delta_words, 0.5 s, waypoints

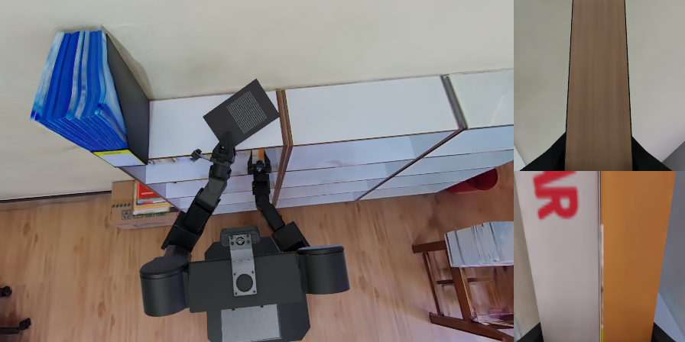R -5 1151 466, -8 -1 100, 100 1 8, 51. L -98 828 395, 25 -46 85, -7 -89 -46, 27. Camera 1212, -1 95 31, 100 1 0

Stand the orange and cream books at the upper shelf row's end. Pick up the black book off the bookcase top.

R down 2 tipaway 0 open 15 L right 1 tipaway 0 close 27
